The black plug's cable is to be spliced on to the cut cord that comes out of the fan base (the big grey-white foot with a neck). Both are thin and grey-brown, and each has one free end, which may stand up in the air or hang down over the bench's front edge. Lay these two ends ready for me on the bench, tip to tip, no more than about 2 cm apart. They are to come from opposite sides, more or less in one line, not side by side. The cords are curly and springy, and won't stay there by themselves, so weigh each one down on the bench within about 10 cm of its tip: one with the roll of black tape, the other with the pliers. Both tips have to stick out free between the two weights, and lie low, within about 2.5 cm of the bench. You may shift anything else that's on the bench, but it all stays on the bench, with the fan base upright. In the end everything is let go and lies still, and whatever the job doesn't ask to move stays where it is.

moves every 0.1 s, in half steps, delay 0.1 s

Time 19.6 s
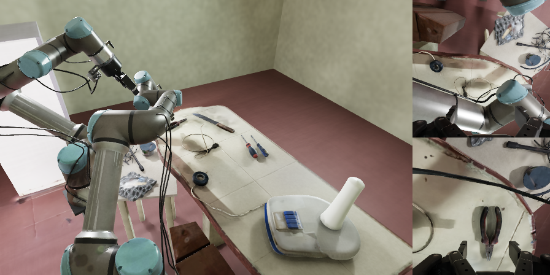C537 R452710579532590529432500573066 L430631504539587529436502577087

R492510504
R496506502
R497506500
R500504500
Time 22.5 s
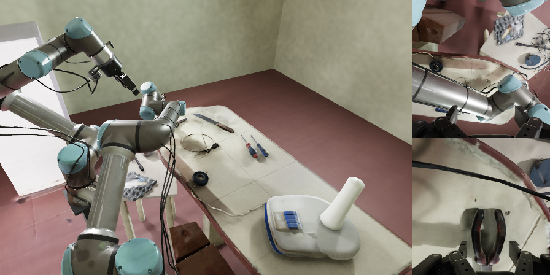C537 R456727586532590529432501573066 L430631504538588529436502577087

R500500497500500500460 L500500500500500500460
hold
R500494500503500500460 L500500500500500500460
R499494502503500500460 L500500500500500500475
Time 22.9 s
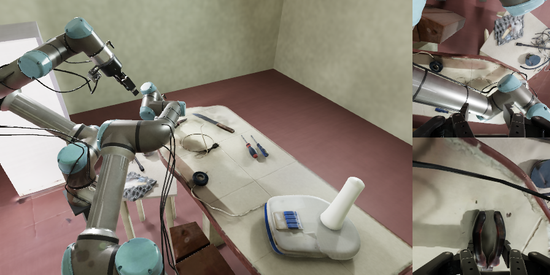C537 R456728586532590529432501573045 L430631504538588529436502577052

R500494503503500500460 L500500500500500500485
R500494503500500500460 L500500500500500500485
R500496503
hold
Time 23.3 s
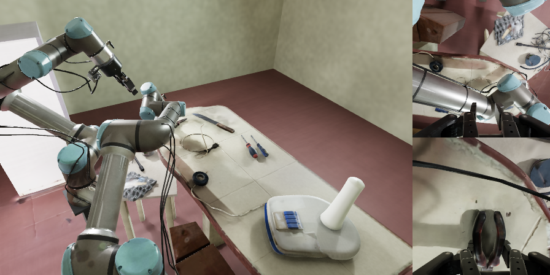C537 R456727586532590530432500573045 L430631504538588529436502577032

hold
R500504500
R500508497
R500508497
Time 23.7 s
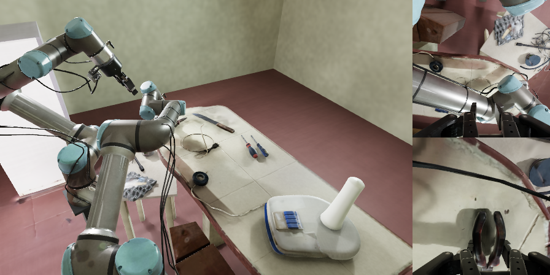C537 R456726586532590530432500573045 L430631504538588529436502577032

R500506497
R500504497
hold
hold
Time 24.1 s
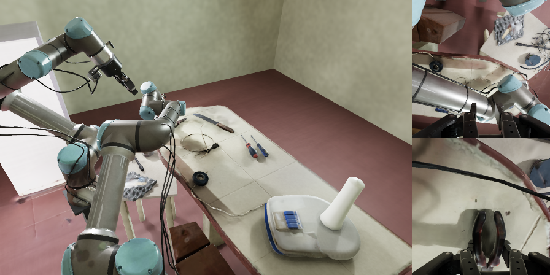C537 R456727586532590529432501573045 L430631504538588529436502577032

hold
R500496503
R495474496
R491454492
R479406481
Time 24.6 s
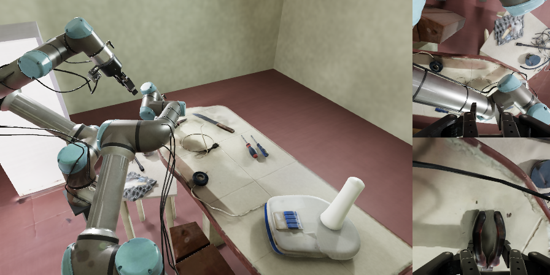C537 R456727585532590529432501573045 L430631504538588529436502577032

R468368469
R469336452
R477314440
R514324419496482502490
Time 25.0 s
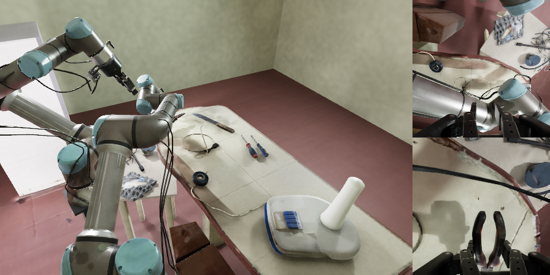C537 R454714582532590529432501573045 L430631504538588529436502577032

R551338402492462504490
R592368386491446505490
R627394379489436507490
R643414374489430507490 L518514497509508505500
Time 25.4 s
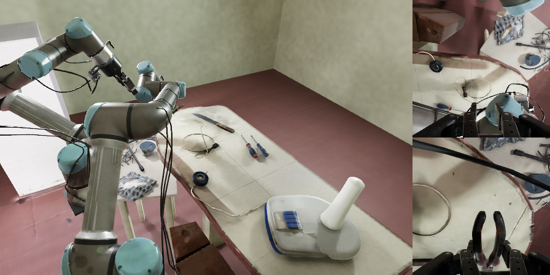C537 R458694572527591530423502564045 L430631504538588529436502577032

R654426370492428507490 L535528495518516509500
R658434368494428508490 L571558488535534520500
R661436368495426506490 L602582482550550530500
R660448362498426506490 L630604476561564542500
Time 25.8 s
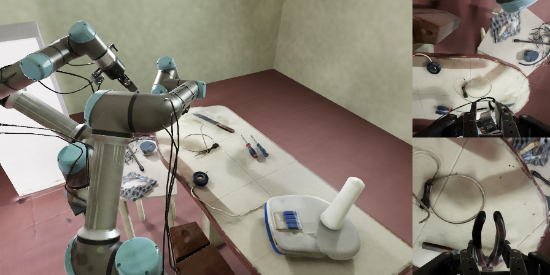C537 R474686558517593532409502542045 L432633503538587532440497580032

R657458357501426506490 L648616473568572550500
R652474350503426505490 L658624471570576557500
R647488344503426505490 L663628470572578561500
R644500338506426505490 L663630470570576567500
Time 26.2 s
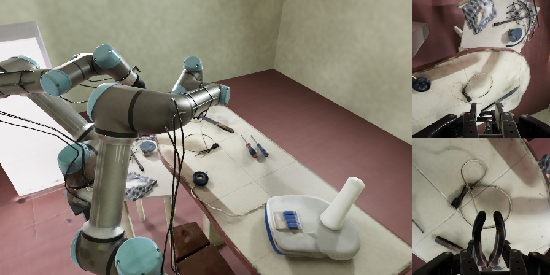C537 R496680539502594534400499509045 L451647500532583546470463588032

R639508335509426505490 L663632470569574571500
R637514333512426504490 L663632470566572574500
R636516332512426504490 L663634470565570578500
R632516337515430504490 L661636473563568582500
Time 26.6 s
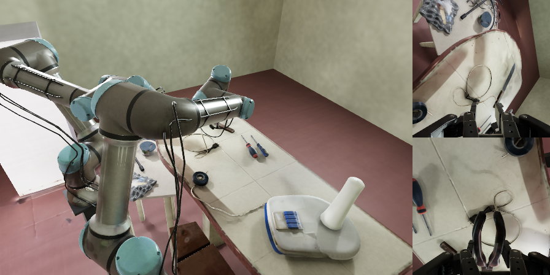C537 R514681520489593535403497477045 L471662497526576560511436576032

R630516340516432505490 L659636475562566586500
R614514358517440504490 L647640490558562591500
R602512374516446503490 L633646504557558592500
R579508402513458503490 L605654529553554594500
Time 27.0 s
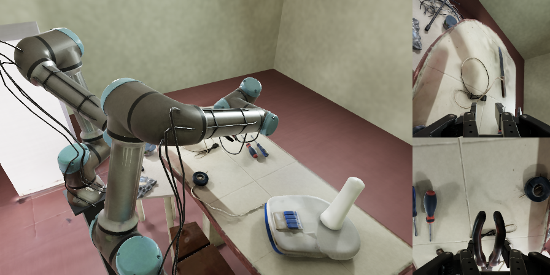C537 R529683501477591536413498451045 L490679494519566573553431549032

R559506424512468502490 L582660551550550594500
R537502451507480501490 L559650561545542588500
R521500471504488501490 L542638565538536580500
R513500484502494501490 L527610555530528565500
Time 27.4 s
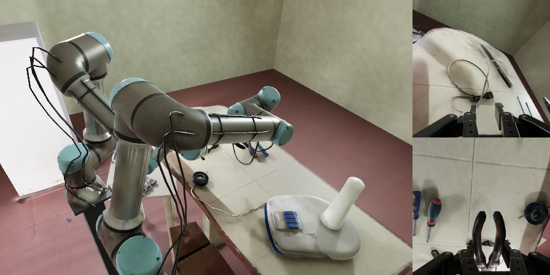C537 R537684491471589536421500438045 L501697499512555583584451521032

R506498492 L519586546521520550500
R503498497 L510556532515512533500
L508534519508508519500
L504518511505504509500
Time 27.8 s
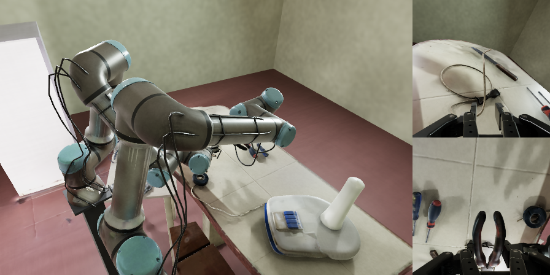C537 R538684489470588536423500437045 L504708504508549587595470508032

L502508504
L500504503
hold
hold
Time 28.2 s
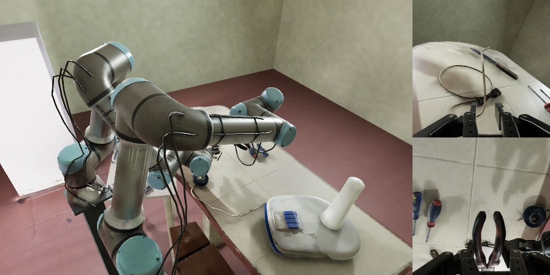C537 R539684489470588536423500437045 L504710505508548588596472507032

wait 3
L501508514
L502516530
L505526548
L505532561
L505532561
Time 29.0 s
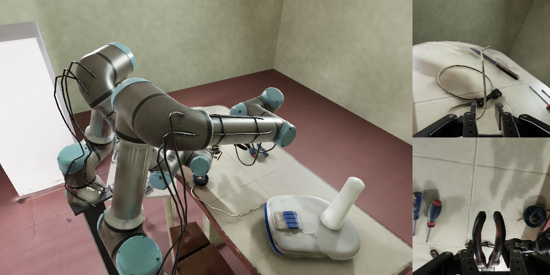C537 R539684489470588536422500437045 L504712508508547588596473506032

L504530555
L504522539
L503514525
L501508514
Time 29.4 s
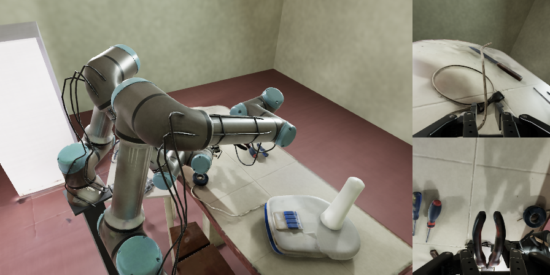C537 R539684489470588536423500437045 L505715515508547588596473506032

L499504507
L500502503
hold
hold
